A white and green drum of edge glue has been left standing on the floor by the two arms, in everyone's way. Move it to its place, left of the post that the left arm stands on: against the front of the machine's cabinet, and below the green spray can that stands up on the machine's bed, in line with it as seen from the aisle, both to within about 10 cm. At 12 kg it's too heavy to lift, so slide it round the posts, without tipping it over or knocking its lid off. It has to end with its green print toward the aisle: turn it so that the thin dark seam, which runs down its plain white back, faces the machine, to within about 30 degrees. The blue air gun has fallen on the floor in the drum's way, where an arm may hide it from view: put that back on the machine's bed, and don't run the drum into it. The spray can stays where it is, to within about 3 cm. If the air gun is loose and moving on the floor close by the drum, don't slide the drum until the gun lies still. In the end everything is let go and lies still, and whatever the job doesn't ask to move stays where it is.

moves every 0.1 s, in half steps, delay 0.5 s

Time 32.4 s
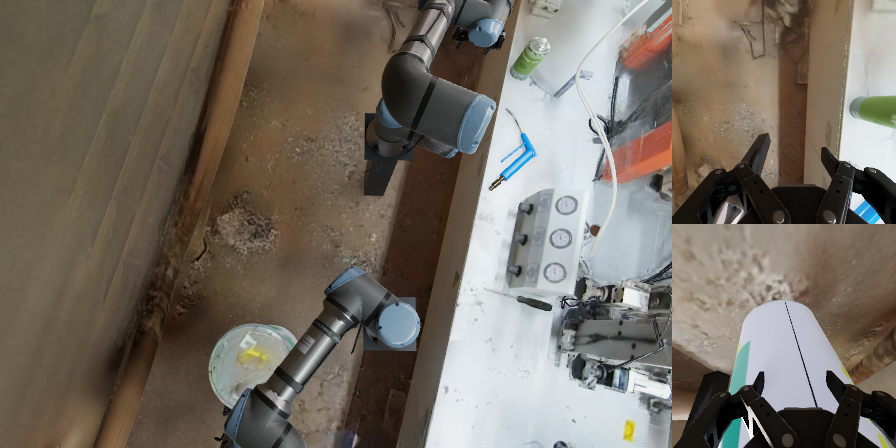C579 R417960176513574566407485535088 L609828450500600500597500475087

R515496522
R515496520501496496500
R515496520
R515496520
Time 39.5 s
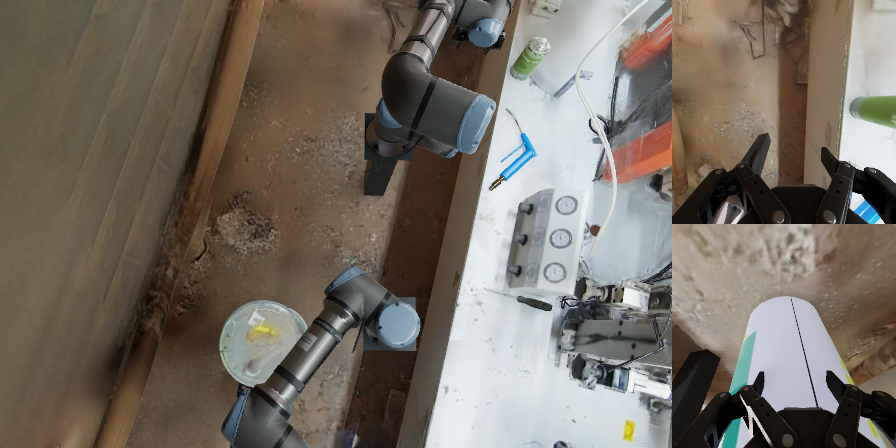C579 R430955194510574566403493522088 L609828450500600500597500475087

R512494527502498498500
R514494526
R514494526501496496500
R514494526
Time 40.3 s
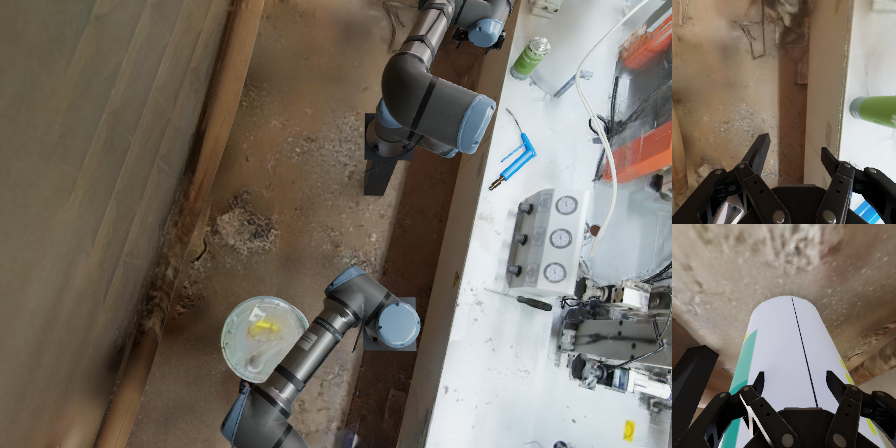C579 R432954198509575566402494520088 L609828450500600500597500475087

R512494527
R514494526503496496500
R514494528
R514494526
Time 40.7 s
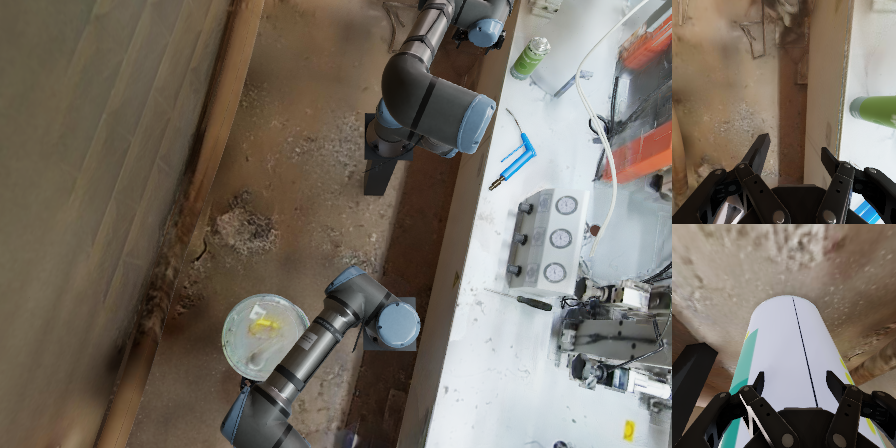C579 R433954199509575566402495519088 L609828450500600500597500475087

R500500500500500500500
hold
R500500498
R494502489
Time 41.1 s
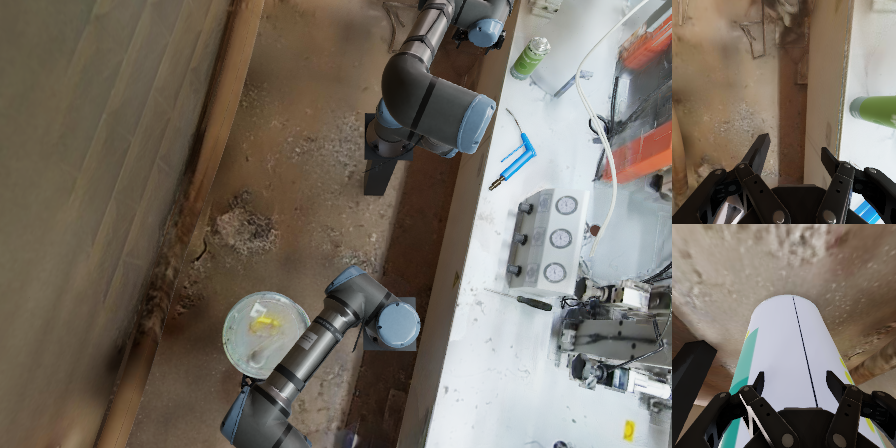C579 R434953201509574566402495518088 L609828450500600500597500475087

R497502490
R495502491
R497502492
R499502494
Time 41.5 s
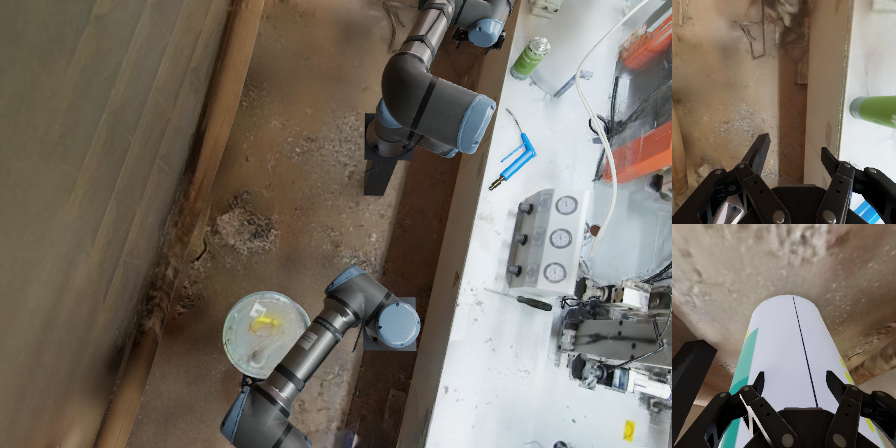C579 R434953201508574566402495518088 L609828450500600500597500475087

hold
hold
hold
hold
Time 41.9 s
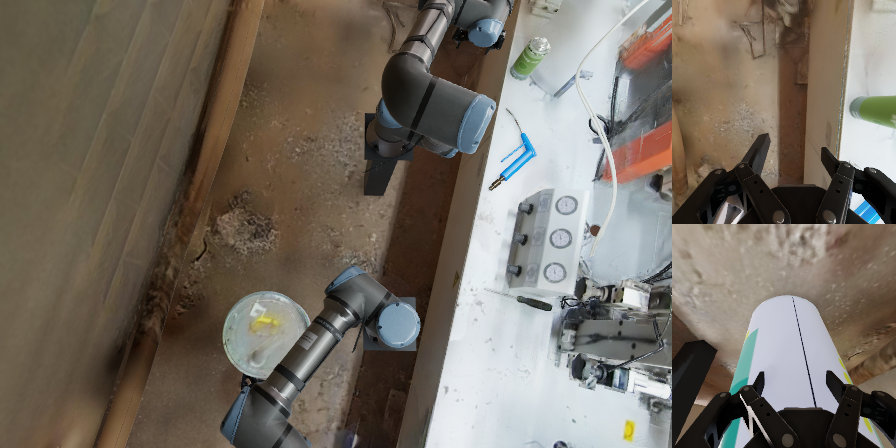C579 R433953201509574567402495518088 L609828450500600500597500475087

hold
hold
hold
R496504497498504500500
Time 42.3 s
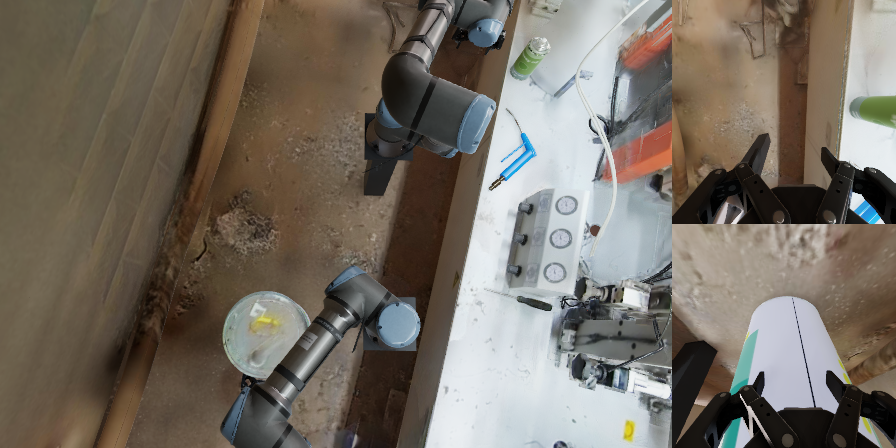C579 R433953200509574567402495518088 L609828450500600500597500475087

R491508491498506500500
R486512488496508502500
R489510489498508502500
R490512497498506502500
R490512503
R491514509
R492514513
R493510511
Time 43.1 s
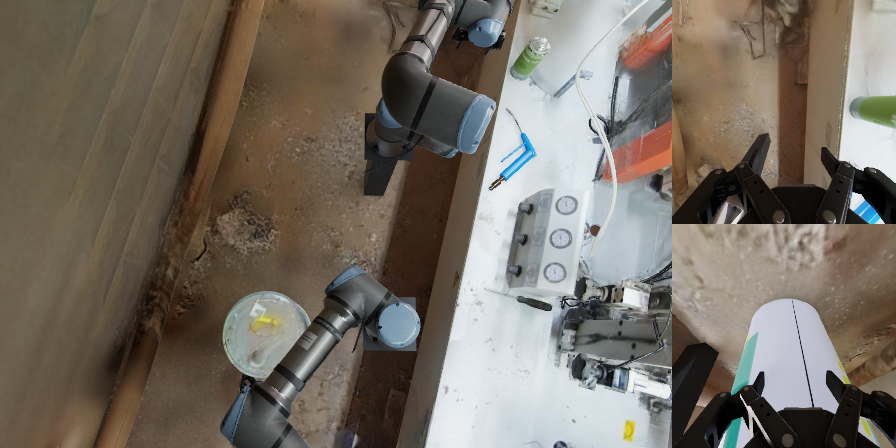C579 R432954199510575566402495520088 L609828450500600500597500475087

R495506511
R497502510
R499500510
R502498512502500498500
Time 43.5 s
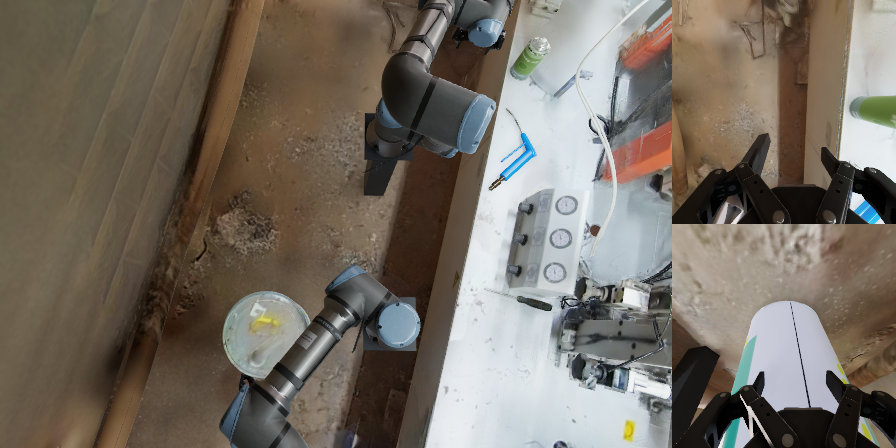C579 R432956199511575565403495522088 L609828450500600500597500475087

R504498514
R504496514
R504496512
R503496510
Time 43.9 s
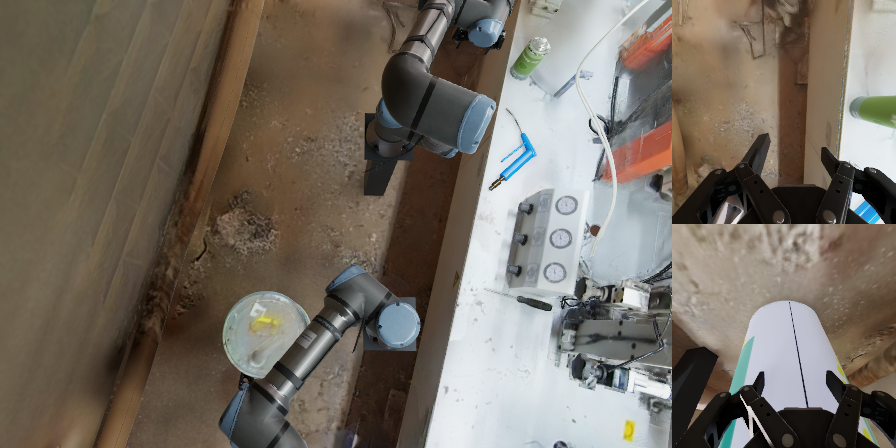C579 R431957200511575565403495522088 L609828450500600500597500475087

R503496508502500500500
R501496508
R503496510
R503496510
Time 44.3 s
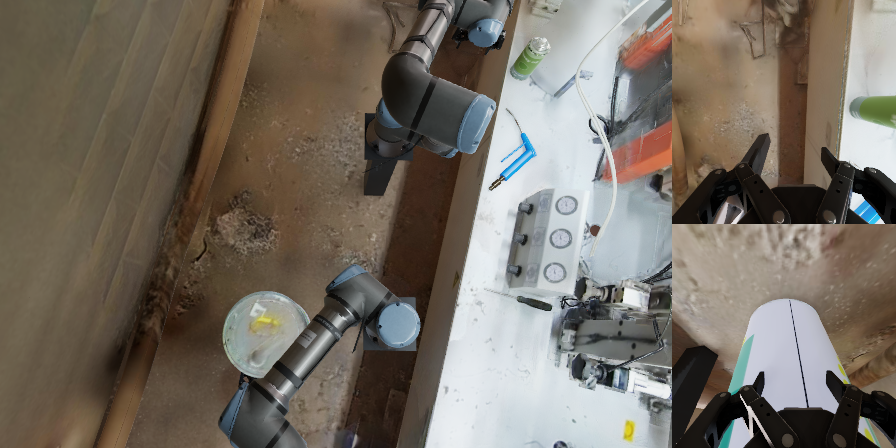C579 R431957201511575565403495522088 L609828450500600500597500475087

R504496512504498498500
R506496513
R506496513
R506494515
R508494515
R508494515
R508496515502498500500
R506496515
R506496515502496500500
R506496515
R506496515
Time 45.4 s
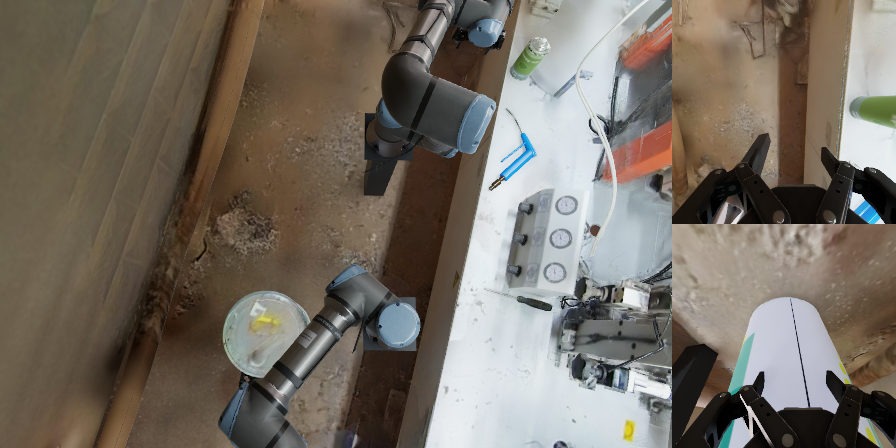C579 R432956202511574566403495522088 L609828450500600500597500475087

R506496513
R504498512
R504498512
R503498510
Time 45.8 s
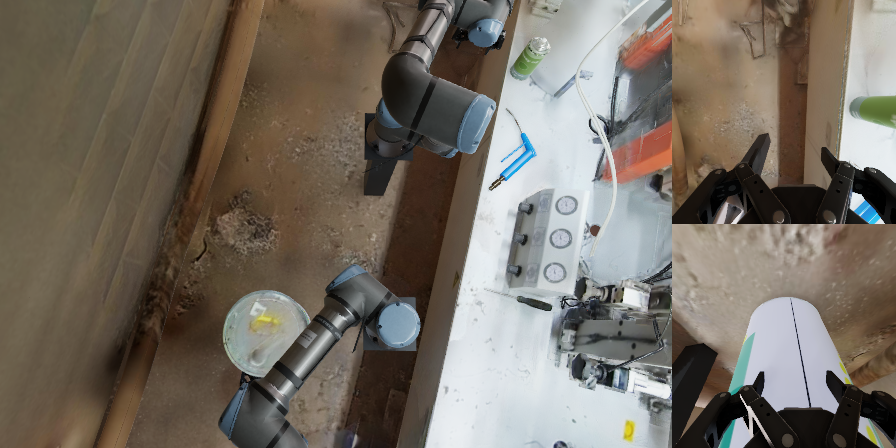C579 R432956202511575566402495521088 L609828450500600500597500475087

R503498510
R503498510
R503498510
R503498510
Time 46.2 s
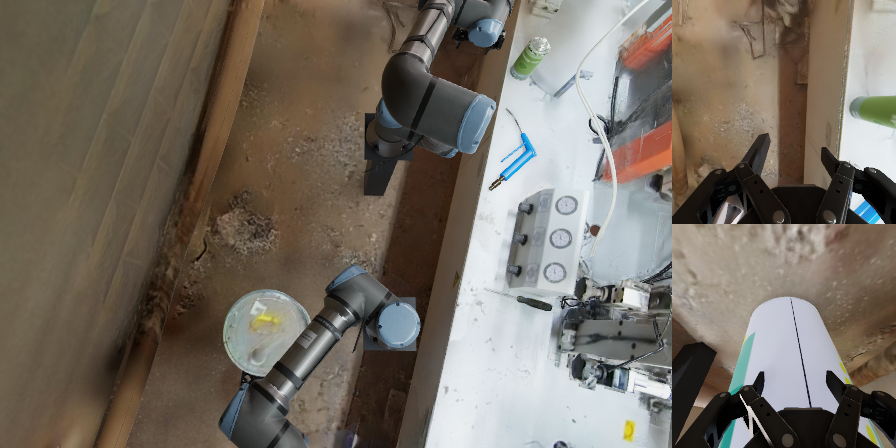C579 R433956203510574566402495520088 L609828450500600500597500475087

R503498510
R503498510
R503498510
R503498510
R504498512
R506496513
R506496515
R508496517502498498500
R509496519
R510496519502496498500
R511496521
R511494521502494500500
R513494521502494500500
R513494521502494500500
R513494523502494500500
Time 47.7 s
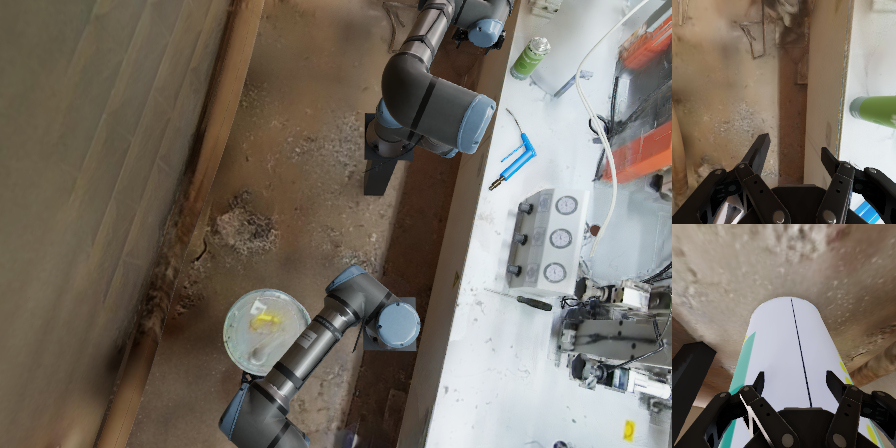C579 R433956204510575566402495520088 L609828450500600500597500475087

R513494523
R513494523
R513494523504496498500
R513494523504496498500
